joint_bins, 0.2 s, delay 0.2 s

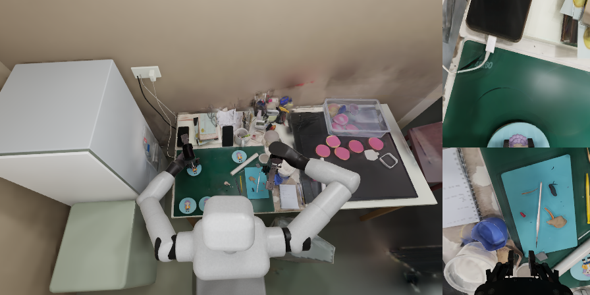R joints 106 51 -127 -99 -8 -27 60, 396 -255 130, 1 1 -100, 28 96 1, 21. L joints -57 29 69 -64 -135 38 71, 520 195 29, 14 3 -99, 27 -96 1, 27. Camera -90 19 1364, 48 -1 -88, -6 -100 -2

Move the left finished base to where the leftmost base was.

128 128 128 128 128 128 128 75 128 128 128 129 128 130 127 146
